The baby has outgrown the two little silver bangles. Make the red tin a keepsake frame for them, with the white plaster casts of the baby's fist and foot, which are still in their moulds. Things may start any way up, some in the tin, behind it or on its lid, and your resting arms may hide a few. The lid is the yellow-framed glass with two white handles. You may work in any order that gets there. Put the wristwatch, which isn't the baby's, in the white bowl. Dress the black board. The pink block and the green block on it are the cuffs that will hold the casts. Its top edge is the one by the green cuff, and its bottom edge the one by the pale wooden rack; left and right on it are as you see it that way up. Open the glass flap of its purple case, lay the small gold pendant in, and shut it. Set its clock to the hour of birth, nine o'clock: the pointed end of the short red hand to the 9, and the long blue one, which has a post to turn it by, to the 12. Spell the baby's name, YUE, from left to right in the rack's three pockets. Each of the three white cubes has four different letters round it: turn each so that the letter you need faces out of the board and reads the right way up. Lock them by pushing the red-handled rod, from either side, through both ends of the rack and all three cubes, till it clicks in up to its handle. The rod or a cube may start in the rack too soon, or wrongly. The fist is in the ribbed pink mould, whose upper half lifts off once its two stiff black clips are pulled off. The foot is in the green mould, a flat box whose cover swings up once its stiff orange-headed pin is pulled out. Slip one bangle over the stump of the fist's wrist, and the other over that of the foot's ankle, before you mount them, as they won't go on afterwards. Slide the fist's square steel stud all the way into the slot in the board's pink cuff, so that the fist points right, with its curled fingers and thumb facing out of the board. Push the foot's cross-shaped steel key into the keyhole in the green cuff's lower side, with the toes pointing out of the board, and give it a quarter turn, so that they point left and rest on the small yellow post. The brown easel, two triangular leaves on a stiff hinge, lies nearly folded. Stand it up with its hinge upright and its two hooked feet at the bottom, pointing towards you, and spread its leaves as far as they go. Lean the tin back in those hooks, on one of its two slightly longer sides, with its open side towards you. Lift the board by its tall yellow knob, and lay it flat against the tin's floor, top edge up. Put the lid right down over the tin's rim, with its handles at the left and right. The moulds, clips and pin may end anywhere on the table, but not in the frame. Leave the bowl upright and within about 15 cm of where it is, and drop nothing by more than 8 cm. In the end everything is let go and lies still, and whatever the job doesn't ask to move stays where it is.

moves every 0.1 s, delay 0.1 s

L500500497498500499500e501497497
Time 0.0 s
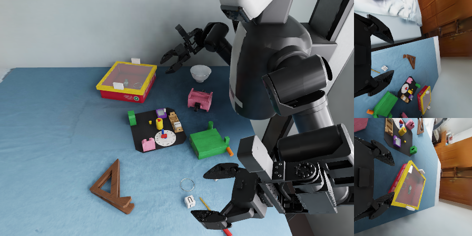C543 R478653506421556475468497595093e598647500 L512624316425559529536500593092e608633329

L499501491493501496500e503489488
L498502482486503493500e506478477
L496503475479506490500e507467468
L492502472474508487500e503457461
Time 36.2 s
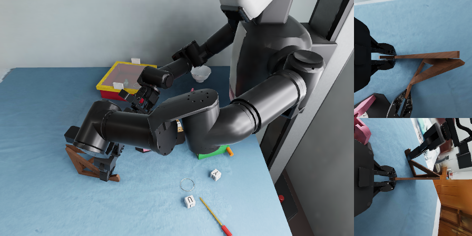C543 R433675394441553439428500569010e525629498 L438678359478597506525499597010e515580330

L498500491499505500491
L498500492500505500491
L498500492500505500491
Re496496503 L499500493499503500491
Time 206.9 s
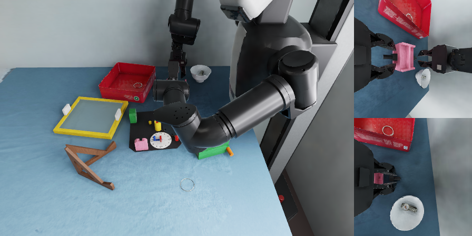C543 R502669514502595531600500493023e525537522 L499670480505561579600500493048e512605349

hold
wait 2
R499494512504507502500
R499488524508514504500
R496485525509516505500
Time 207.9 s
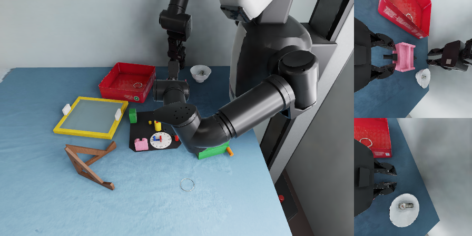C543 R501661526505590544592513464023e524535520 L499670480505561579600500493048e512605349

R496485506504517506500
R495486499503518506500
R495488494502519506500
R493489487500518506500e499495491
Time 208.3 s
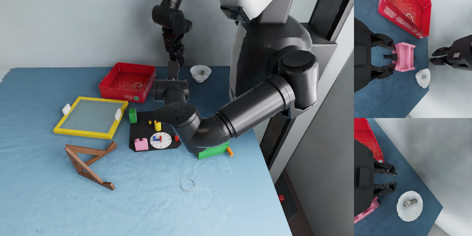C543 R501655526511588546578521442023e524532516 L499670480505561579600500493048e512605349

R494490483498518505500e500496494
R494492477496518503500
R493494475496518502500
R494496474495519501500
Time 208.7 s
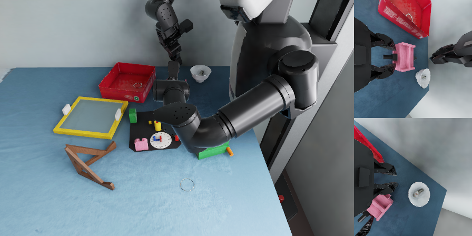C543 R500651517518590539559522422023e523530511 L499670480505561579600500493048e512605349

R495499473494519500500e494503493
R495501474494518499500e492508497
R496503474495517498500
R496505476495517497500
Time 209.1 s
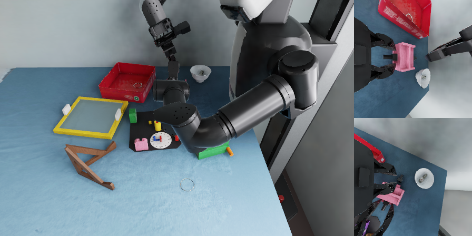C543 R499651505528593524536513408023e520532508 L499670480505561579600500493048e512605349

R497505481495516496500e489515501
R498504490497511497500e493514509
R498505491498510497500
R498505488497510497500
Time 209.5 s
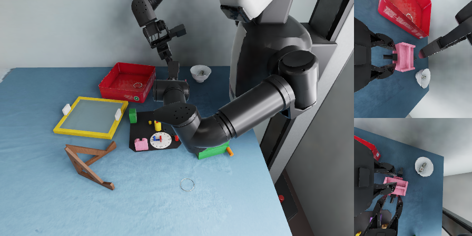C543 R499652497536592512517506402023e517536507 L499670480505561579600500493048e512605349

R498506492498510497500e494513506
R499504495499507498500e497512511
R499504496498506498500
R498504494498506498500
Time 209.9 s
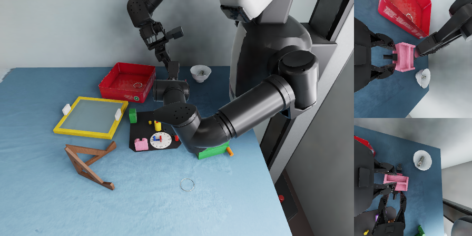C543 R498654493541591505505503400023e515540508 L499670480505561579600500493048e512605349

R498505497499506498500
R499504497499506498500e498512510
R499504497499507498500e499513514
R499505495498506498500
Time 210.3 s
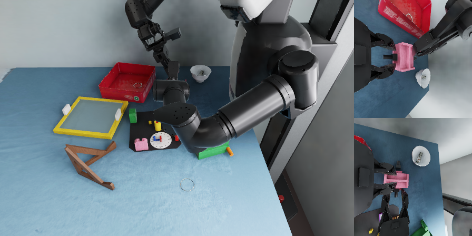C543 R498655491544590501498501400023e514543509 L499670480505561579600500493048e512605349

R499503498499503499500
hold
hold
hold
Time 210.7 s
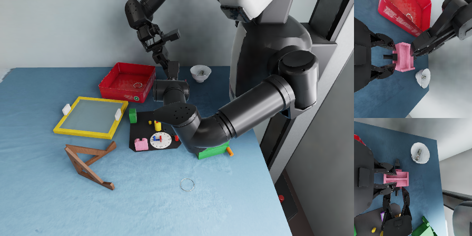C543 R498656490545589497493500400023e513546511 L499670480505561579600500493048e512605349

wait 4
R502506499
R503511498
R504512497
R503509497e501510512
R502505498e503509514
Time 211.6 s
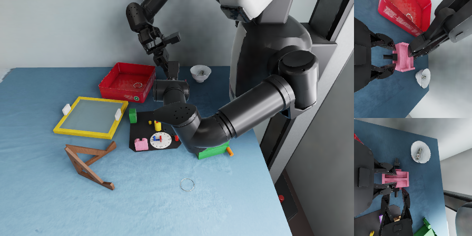C543 R499659490545589497493500400023e513547512 L499670480505561579600500493048e512605349

R502504496
R501504497
R502506498
R503506498
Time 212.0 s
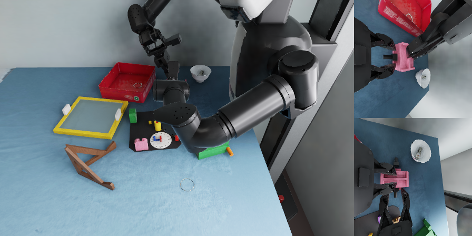C543 R500661490545589497493500400023e514550516 L499670480505561579600500493048e512605349

R503504498e502507509
R502503499e503507510
R501502497499500500477
R500501498500500500477
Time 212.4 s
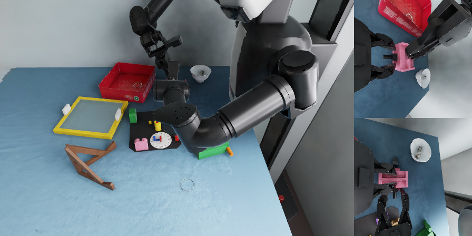C543 R501663490545589497493500400020e514551518 L499670480505561579600500493048e512605349

R499501499500500500485
R499501500500500500491
R499501500500500500491
R499501500500500500491
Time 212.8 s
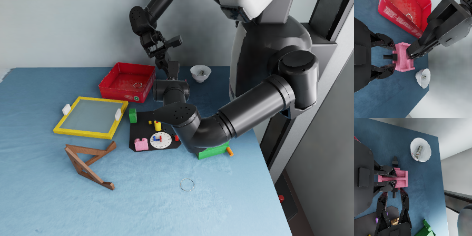C543 R501663490546589496493500400010e514552518 L499670480505561579600500493048e512605349

hold
hold
hold
hold
L500500501500500500514
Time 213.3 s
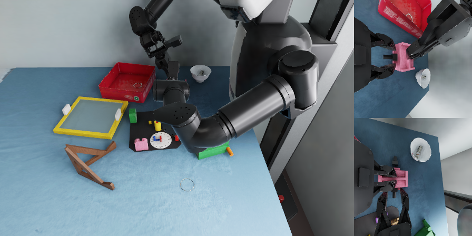C543 R501663490546589496493499400010e514552518 L499670480505561579600500493048e512605349

L500500501500500500509
L500500500500500500508
hold
hold
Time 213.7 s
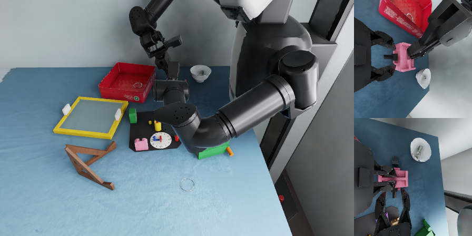C543 R501663490546589496493499400010e514552518 L499671480505562579600500494056e512605349

L500499502
L500499502
L500499499
L501499497
L501499496
L501498497
L501498497
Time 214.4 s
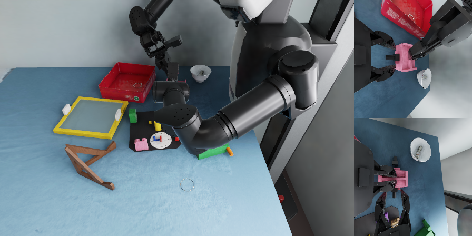C543 R501663490546589496493499400010e514552518 L499671478505562578600500494056e513605348

L501498497
L501498499
L501498499
L501498499
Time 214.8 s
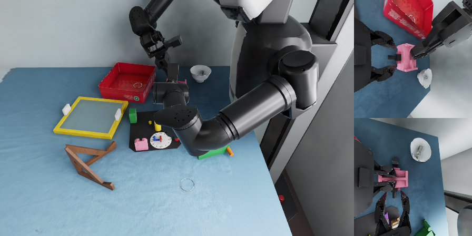C543 R501663490546589496493499400010e514552518 L498671476505562578600500494056e513605347

L501498499
L501498499
L501498499
L501498499
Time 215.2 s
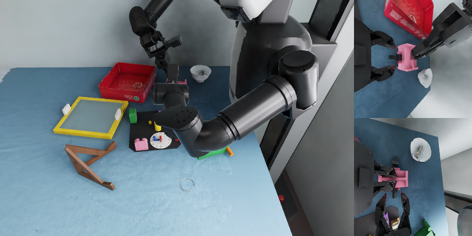C543 R501663490546589496493499400010e514552518 L498672475505562578600500494056e513605346

L501498499
L501498499
L501498499
L501498500
